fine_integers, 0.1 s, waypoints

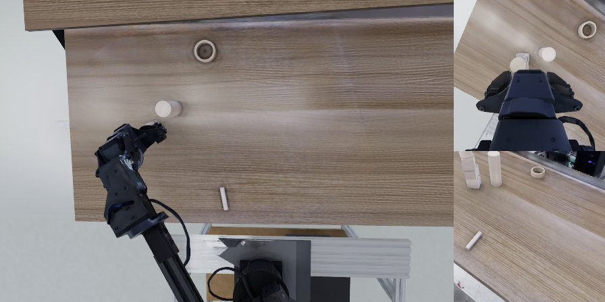R 298 188 171, 16 11 -98, 52 -85 -1, 56. Camera 348 -3 771, -11 9 -99, -1 -100 -9
29841,18826,17061,-29541,-8287,-2850,5600

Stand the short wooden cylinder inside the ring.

29705,21640,15237,-29242,-9499,-2578,5600
